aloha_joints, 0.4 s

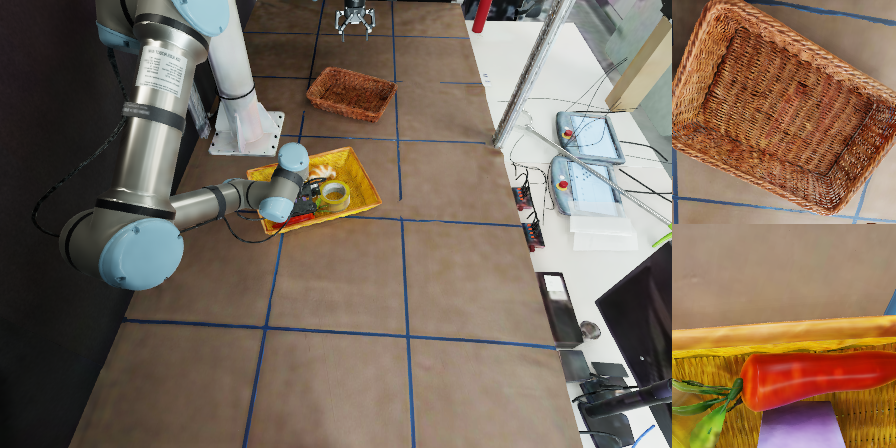R joints 29 -106 114 -41 120 148, 246 -395 68, -10 29 -95, -95 -30 0, 88. L joints -47 -107 -124 -98 -128 -165, 411 233 270, 5 -32 -94, 99 14 0, 87. Camera 425 -1136 1004, -4 57 -82, 100 6 -1
[-0.816, -1.869, -2.157, -1.706, -2.230, -2.878, 1.00, 0.507, -1.851, 1.987, -0.723, 2.086, 2.576, 1.00]

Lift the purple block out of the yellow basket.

[-0.817, -1.868, -2.157, -1.706, -2.230, -2.878, 1.00, 0.471, -1.817, 1.932, -0.690, 2.056, 2.599, 1.00]
